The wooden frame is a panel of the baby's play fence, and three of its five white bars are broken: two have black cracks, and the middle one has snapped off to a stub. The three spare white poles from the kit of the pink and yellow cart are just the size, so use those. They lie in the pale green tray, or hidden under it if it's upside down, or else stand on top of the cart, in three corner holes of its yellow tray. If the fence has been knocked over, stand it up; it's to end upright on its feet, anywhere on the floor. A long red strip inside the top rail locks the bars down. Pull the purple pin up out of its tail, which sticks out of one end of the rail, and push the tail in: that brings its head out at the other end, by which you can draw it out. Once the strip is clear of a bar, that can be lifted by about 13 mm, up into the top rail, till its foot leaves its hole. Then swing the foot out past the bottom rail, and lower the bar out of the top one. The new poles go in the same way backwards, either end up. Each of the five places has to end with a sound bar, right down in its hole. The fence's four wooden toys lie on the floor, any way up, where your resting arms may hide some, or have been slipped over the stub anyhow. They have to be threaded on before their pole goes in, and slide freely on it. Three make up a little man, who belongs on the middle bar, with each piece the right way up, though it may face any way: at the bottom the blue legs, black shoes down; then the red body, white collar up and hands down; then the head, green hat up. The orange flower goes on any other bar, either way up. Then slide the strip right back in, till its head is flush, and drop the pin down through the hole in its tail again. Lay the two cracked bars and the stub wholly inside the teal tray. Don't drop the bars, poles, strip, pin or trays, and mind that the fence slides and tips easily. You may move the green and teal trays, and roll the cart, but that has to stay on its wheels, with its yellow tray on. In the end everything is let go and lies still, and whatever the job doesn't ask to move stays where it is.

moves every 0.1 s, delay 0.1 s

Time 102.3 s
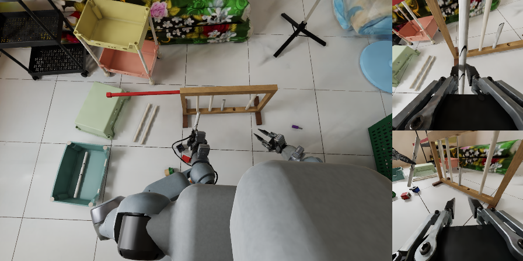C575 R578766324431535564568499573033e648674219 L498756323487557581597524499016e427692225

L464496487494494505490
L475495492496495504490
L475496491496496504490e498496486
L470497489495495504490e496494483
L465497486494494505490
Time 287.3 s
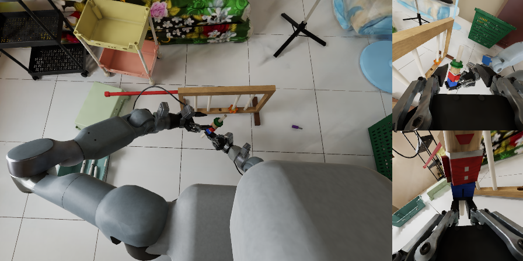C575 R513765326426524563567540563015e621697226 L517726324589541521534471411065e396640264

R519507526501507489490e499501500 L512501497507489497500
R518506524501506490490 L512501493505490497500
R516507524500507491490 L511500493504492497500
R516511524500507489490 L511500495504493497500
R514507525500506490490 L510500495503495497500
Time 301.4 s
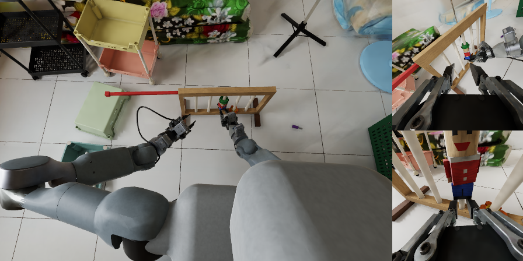C575 R535782364466542584593500537022e606702240 L495733333558539571562534430036e392637254

R499506503 L473506503506497509500e497498489
R499504503e498499508 L467504507508496511500
R498502503e500498508 L468505506506496510500
R499500502 L470504506507497509500
R501498501 L465504506508496510500
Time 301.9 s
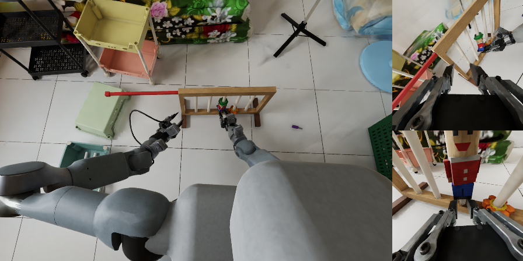C575 R535787364466542584593500537022e605702242 L481734336547538579559553439036e391636250

R501497500 L472506503505496508500
R502497496 L473504503505497508500
R504497491 L468502505507497510500
R501497493 L473503503504497508500
R502496491 L474503503504498507500
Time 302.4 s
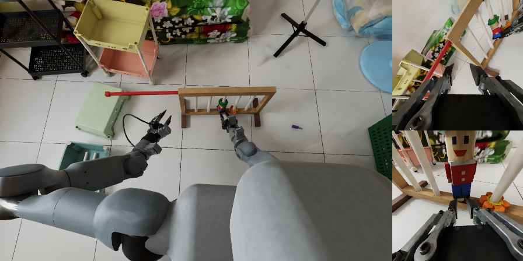C575 R537788361467542584593499537022e606702241 L466735339537535586553568450036e390635249

R503494488 L468501505507497509500
R502496490 L474503503504497507500
R503490485 L476503502503498507500
R507484478 L469500504506497509500
R511485476499498499500 L461501505507496510500
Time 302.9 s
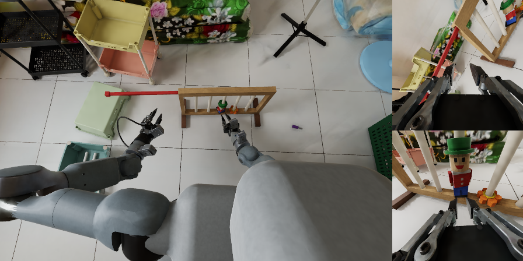C575 R539786355467542585593499537022e611701236 L454734342529530591546579459036e390634248

R509485480498497498500 L464502503506497509500
R515486490496495494512 L465501504506497509500
R520491493493492490512 L465501503506497510500e499503494
R528490499493491489509 L469500502505497509500e500503494
R531488502493491490500 L471499502505497507500
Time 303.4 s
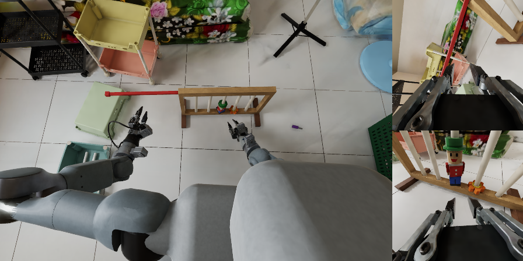C575 R549784346466555576589492546032e625694231 L437734344520523595535589471036e390634247

R522491503495493493500 L480499502504498505500
R522491503496494494500 L482500502503499505500
R526494500494493493500 L483499502504499505500
R532494502495493492500 L480499502504498505500
R531493504495493493500 L483501501503498505500
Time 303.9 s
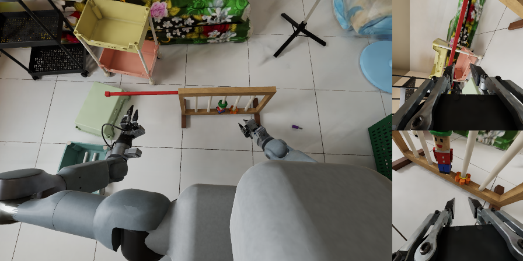C575 R565784344466569564580485558033e638684235 L427733346515517597527594479036e390635246

R531494502494493492500 L483500501502499505500
R535494503494493492500 L484500500502499505500
R533494503494493493500 L482499500503498505500
R535495503494493492500 L483500500503498504500
R537496503494493491500 L484500501503499504500
